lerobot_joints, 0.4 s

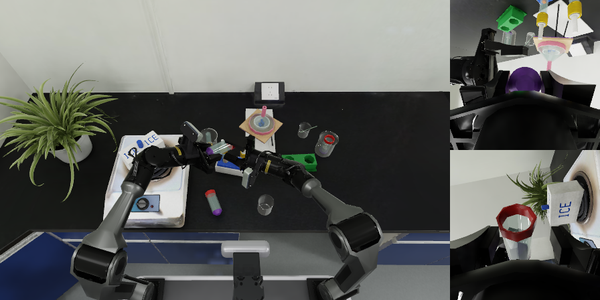R joints 22 100 -65 -62 -50 -29, 385 19 287, 43 90 -1, -16 6 -99, 62. L joints -15 87 -79 -48 49 53, 362 69 301, 46 -71 -53, 79 60 -12, 38. Camera -117 17 998, 57 1 -82, 0 -100 -2
{"right_j1.pos": 21.8, "right_j2.pos": 100.2, "right_j3.pos": -65.4, "right_j4.pos": -62.2, "right_j5.pos": -50.4, "right_j6.pos": -28.9, "right_grip.pos": 72, "left_j1.pos": -15.2, "left_j2.pos": 86.8, "left_j3.pos": -79.0, "left_j4.pos": -48.4, "left_j5.pos": 49.2, "left_j6.pos": 53.2, "left_grip.pos": 44}

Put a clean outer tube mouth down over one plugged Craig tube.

{"right_j1.pos": 23.5, "right_j2.pos": 101.3, "right_j3.pos": -68.7, "right_j4.pos": -61.1, "right_j5.pos": -49.4, "right_j6.pos": -29.7, "right_grip.pos": 72, "left_j1.pos": -15.2, "left_j2.pos": 86.8, "left_j3.pos": -79.0, "left_j4.pos": -48.4, "left_j5.pos": 49.2, "left_j6.pos": 53.2, "left_grip.pos": 0}
